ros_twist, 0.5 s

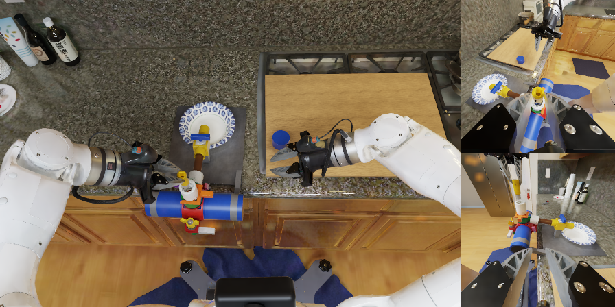R 410 -61 203, 6 86 -50, 100 -7 1, 23. L 349 167 280, 22 -68 -70, -96 -30 -1, 22. Camera -12 0 1031, 49 6 -87, 0 -100 -7

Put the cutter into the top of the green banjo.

right_twist: {linear: {x: 0.000, y: 0.000, z: 0.000}, angular: {x: 0.00, y: 0.00, z: 0.00}}
right_gripper: {position: 0.023}
left_twist: {linear: {x: 0.005, y: 0.000, z: -0.013}, angular: {x: 0.00, y: 0.00, z: -0.01}}
left_gripper: {position: 0.000}
